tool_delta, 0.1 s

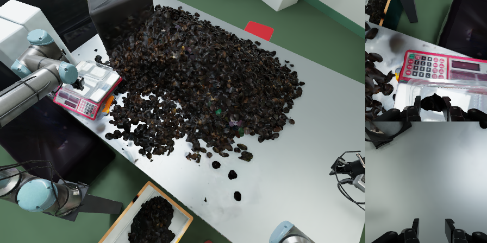R 621 779 142, 0 100 0, -69 0 73, 42. L -548 814 612, 0 100 0, -95 0 31, 36. Camera 1018, 0 89 45, 100 0 0

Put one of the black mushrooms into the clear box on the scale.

R500500500500500500499 L477574526500500505499
